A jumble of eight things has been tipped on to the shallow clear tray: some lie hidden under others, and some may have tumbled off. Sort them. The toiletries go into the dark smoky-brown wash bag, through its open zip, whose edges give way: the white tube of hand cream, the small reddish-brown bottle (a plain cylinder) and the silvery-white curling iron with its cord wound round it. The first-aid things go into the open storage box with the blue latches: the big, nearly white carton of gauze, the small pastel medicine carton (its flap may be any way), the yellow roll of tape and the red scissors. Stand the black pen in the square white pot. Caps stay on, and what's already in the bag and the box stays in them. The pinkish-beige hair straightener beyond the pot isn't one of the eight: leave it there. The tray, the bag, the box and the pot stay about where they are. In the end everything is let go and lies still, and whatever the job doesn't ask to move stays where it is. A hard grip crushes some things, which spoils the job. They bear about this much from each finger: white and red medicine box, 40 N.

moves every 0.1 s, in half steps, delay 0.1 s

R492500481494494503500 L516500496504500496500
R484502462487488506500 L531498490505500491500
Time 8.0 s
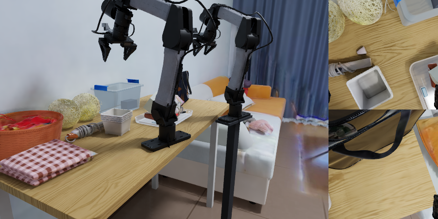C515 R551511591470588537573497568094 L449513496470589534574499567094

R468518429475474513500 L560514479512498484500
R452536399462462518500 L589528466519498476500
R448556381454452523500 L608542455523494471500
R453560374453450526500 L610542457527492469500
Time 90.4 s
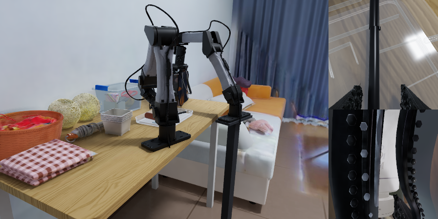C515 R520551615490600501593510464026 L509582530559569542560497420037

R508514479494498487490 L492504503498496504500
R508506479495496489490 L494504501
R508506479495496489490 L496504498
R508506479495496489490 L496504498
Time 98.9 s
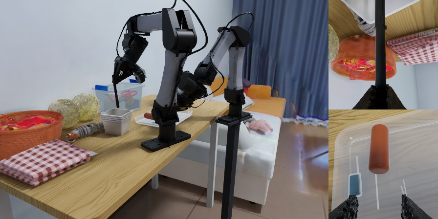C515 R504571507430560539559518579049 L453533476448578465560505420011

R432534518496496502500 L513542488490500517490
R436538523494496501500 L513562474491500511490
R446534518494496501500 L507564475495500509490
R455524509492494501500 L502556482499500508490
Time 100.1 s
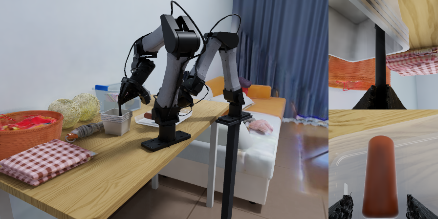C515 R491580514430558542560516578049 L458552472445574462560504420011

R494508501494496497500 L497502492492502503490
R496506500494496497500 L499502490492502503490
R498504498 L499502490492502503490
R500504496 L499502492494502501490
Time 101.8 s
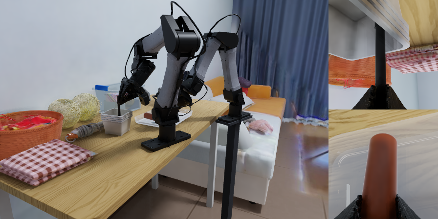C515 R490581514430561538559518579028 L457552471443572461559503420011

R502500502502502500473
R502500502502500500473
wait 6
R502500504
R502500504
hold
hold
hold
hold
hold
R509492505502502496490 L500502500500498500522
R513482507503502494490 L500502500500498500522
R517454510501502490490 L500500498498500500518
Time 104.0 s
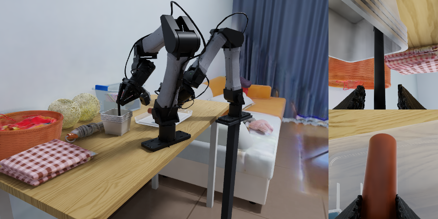C515 R495573518435564541562514577028 L458553471444573461560502420032

R532356567450522502490 L519472494496494500500
R543374576447522498490 L527448507498494504500
R547384577443522496490 L529426523503496508500
R550392581441522497490 L515422528512496521500
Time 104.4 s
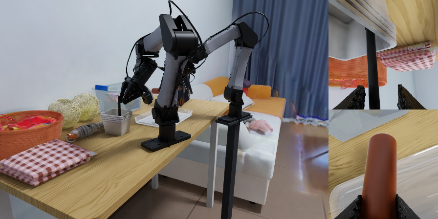C515 R499548535439571537574532559028 L461548472444572459559500420032

R551394581437522499490 L501432522518496532500
R554398582438524501490 L487440512523496544500
R554400582438524503490 L477436511526498555500
R554406584440524505490 L471424511528500555500
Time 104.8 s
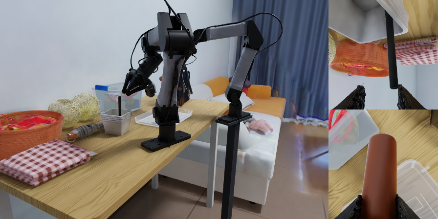C515 R506535553446578532583542536028 L462543475437569464559512420032

R552410587440526505490 L469416510524502550500
R546426589444524502490 L467414508516500536500
R545440592446522500490 L467408514511502527500
R543450596450520502490 L471418513510500519500
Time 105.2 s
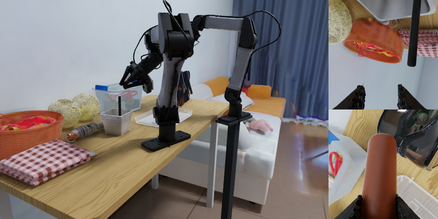C515 R516521579453585525587548499028 L459533478425560471555531422032

R544452600454518505490 L475434509506500515500
R535462595463514508490 L482456502501500512500
R528474587469512510490 L486468502499502510500
R516488567477506509490 L486472502499502510500
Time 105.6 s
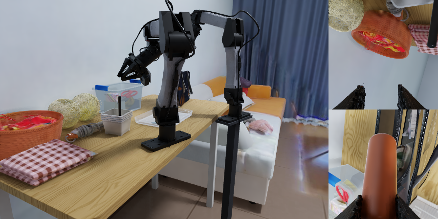C515 R524516600458588520586546477028 L458529479424559472555534424032

R506496554483502510490 L486472502499502510500
R499502528487498512490 L486472502499500510500
R494500515489498513490 L488472503501500510500
R490492501493496513490 L490476503501500510500
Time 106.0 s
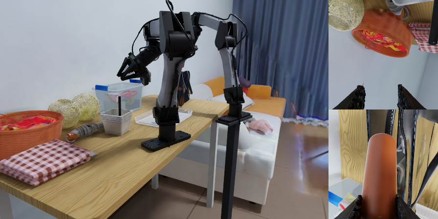C515 R528519612461590517585543468028 L457527478424558472554534423032

R485486496495494513490 L494486501499500506500
R483486494495494513490 L496494498
R483486492495494513490
R483486494495494513490
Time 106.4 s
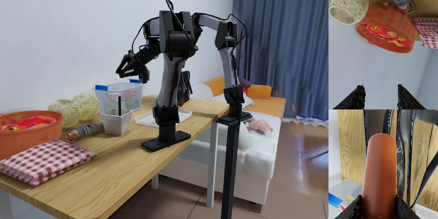C515 R528519612461590517584543468028 L456525479422555472553536423032

R483486494495494513490
R485486494495494513490
R489490495497496510490
R493492495499496506490
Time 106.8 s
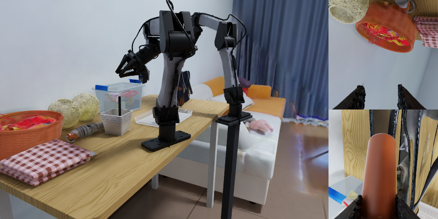C515 R527518612457589515583546468028 L456525479421555472553536423032

R496496496
R498496498
hold
hold
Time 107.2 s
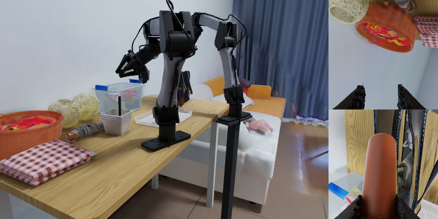C515 R526517611455588513583547469028 L456525479421555472553536423032

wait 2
R503514508499502494490
R506528517499502488490
R500558520495504476490
R498584518492504467490
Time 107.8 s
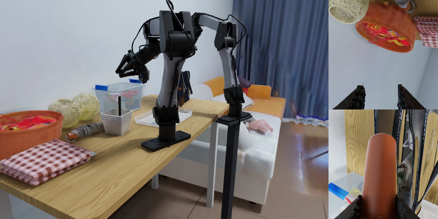C515 R526519612455589513583546469028 L456525479421555472553536423032

R492594515492504465490
R483592510492502465490
R481590508492504467490
R483590510492506467490
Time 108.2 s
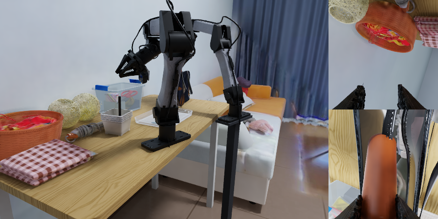C515 R523530614467594507589534468027 L456525479421555472553536423032

R491588509494506466490
R497582508494506468490
R505574506496506468490
R510570503496506466490
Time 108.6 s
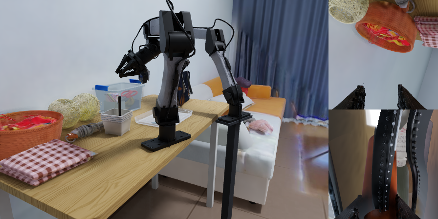C515 R521543615479598501592520467027 L456525479421555472553536423032

R512556499497504470490
R512542499497504474490
R512528497499504478490
R514522496500504480490
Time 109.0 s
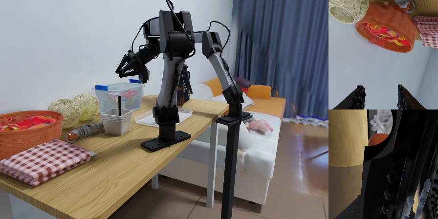C515 R520551615488599498594511467027 L456525479421555472553536423032

R513516492500504480490
R513516492498504482490
R511514491498504484490
R511512491498502486490
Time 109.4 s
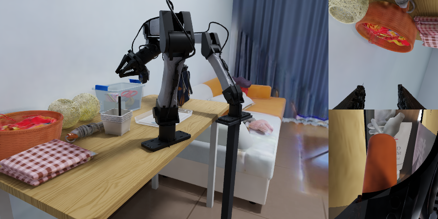C515 R521552616490600498594508466027 L456525479421555472553536423032

R511512491498502486490
R511512491500502486490
R509512491499502488490
R507508495499502492490
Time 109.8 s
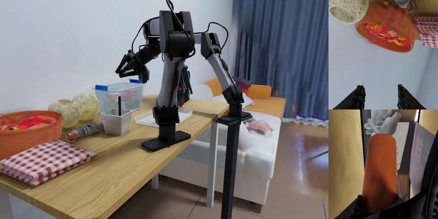C515 R521552615494600499594505466027 L456525479421555472553536423032

R507506495
R506506497
R504502498
R504502498
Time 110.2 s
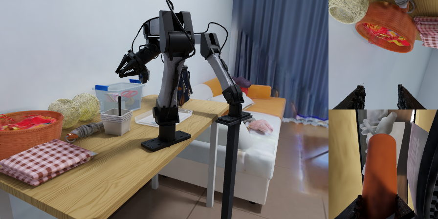C515 R522553615496600498594503465027 L456525479422555472553536423032

R502502498
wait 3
R502502498500500500514
R502502500500500500508
R502502500500500500507
hold
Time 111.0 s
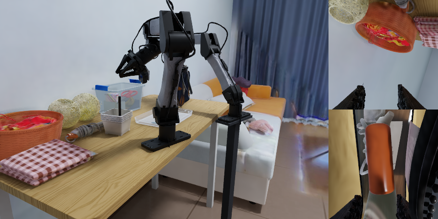C515 R522553615497600498594502465032 L456525479422555472553536423032

hold
hold
R496500500
R494500503500500504500
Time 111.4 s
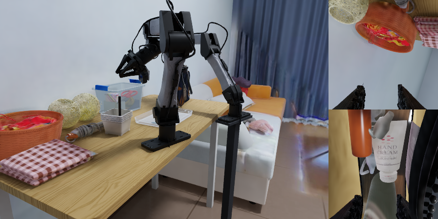C515 R522553615497600498594502465032 L456525479422555472553536423032

R488486503503500512500
R482472504506498521500
R484440502508498531500
R486408500511498539500
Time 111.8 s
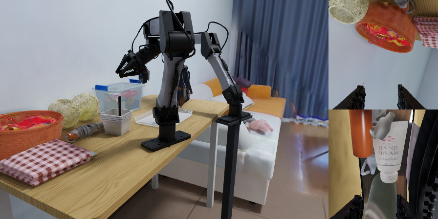C515 R522553615495600499594504465033 L456525479422555472553536423032

R495378494513498547500
R507356495520496550500
R516354496526496547500
R516362496529496545500
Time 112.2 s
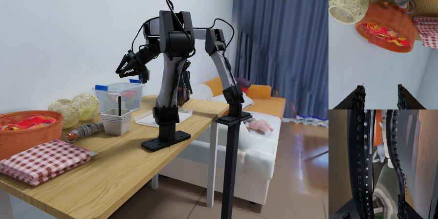C515 R523541614481598503591519464034 L456525479422555472553536423032

R509378495526494537500
R504386498526494531500
R496400504523494526500
R493408509523494524500
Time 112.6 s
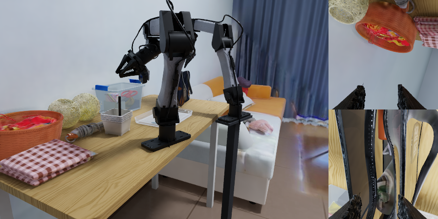C515 R527528612470595511588532466034 L456525479422555472553536423032

R494420505520494520500
R496436500516494516500
R498442498514494515500
R498442498514496517500
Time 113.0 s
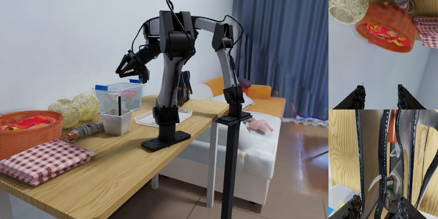C515 R526525614467593515587536467034 L456525479422555472553536423032

R496442500514496517500
R496444500514496517500
R498448498512496515500
R498462498509496509500
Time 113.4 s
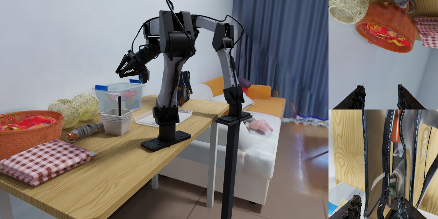C515 R526521613464592517586540469034 L456525479422555472553536423032

R498482500505498506500
R498502500
R498510502
R498512502
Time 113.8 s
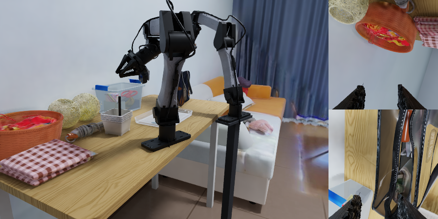C515 R526516613460589520585544471034 L456525479422555472553536423032

R500512502
R500510502
R500510502
R498506504
R498504504
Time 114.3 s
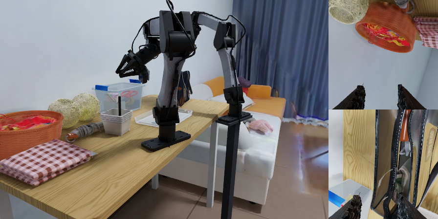C515 R526517613460590519585544471034 L456525479422555472553536423032

R498500504
R498500504
R498500504
R498500504
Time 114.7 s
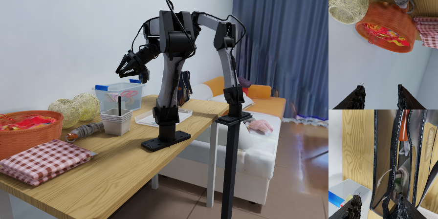C515 R526517613461590518585543471034 L456525479422555472553536423032

R498500504
hold
hold
hold
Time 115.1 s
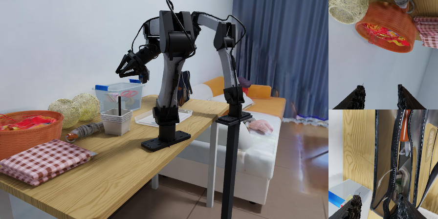C515 R526517613460590519585544471034 L456525479422555472553536423032

hold
hold
hold
hold
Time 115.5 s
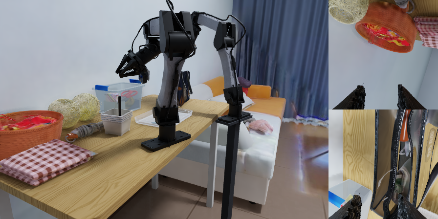C515 R526517613460590519585544471034 L456525479422555472553536423032

done
